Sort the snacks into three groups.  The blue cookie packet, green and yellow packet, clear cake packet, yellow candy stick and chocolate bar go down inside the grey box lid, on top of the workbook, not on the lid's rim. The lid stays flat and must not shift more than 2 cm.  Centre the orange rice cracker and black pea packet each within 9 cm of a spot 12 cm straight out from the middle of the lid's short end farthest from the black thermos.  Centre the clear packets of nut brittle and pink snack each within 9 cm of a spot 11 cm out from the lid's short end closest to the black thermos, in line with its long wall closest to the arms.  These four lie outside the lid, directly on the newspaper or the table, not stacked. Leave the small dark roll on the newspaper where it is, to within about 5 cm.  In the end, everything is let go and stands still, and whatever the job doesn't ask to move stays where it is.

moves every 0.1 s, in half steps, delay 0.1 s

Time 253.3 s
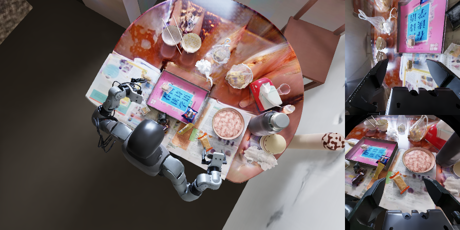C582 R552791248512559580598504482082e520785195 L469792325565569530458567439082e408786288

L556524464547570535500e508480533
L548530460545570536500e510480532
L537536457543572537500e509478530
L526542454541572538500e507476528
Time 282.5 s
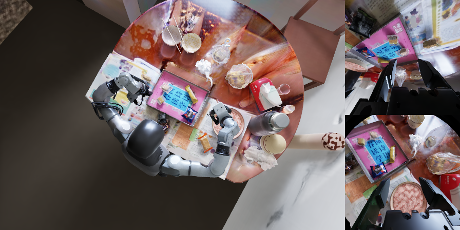C582 R557786298479577560586485549062e549752230 L474801323535593509443513581046e422759310

L610522395451504492500e571522532
L599526380448502503500e580518529
L582528372449502516500e589510524
L556534368456502531500e596504517
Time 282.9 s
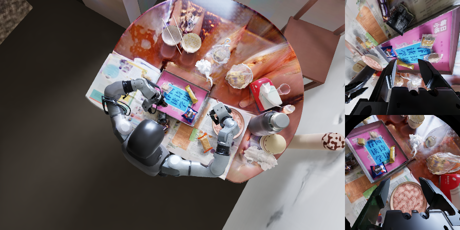C582 R557786297479577560586485549062e549752230 L493805303536591481447537576046e436762315

L528538376467502546500e596496508
L504544386477500556500e595490499
L483546405489500560500e590484491
L463548427501498560500e580482485
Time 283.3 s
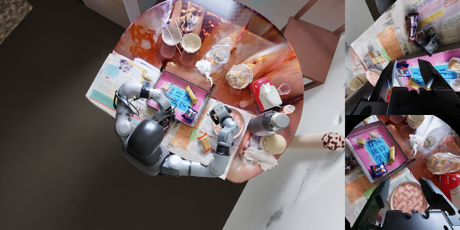C582 R557786297479577560586485549063e549752230 L497811282509594467438532572046e452762316

L453542449511496557500e566482482
L453536468515496549500e554484482
L458526481515498540500e544486483
L469516491511498526500e526490489
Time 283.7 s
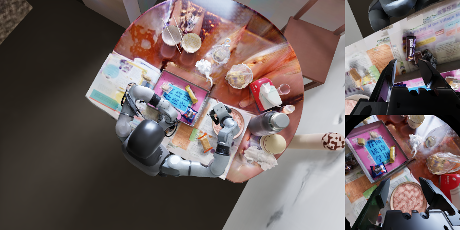C582 R557786297479577560586485549063e549752230 L490817275482595474431507573046e462759313

L484506496505500513500e513494495
L492500498
L498496497
L498496497
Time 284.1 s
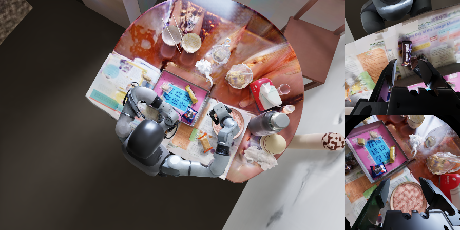C582 R557786297479577560586485549063e549752230 L488818275477594476430502572046e465759312

L498496497
L498496497
hold
hold
hold
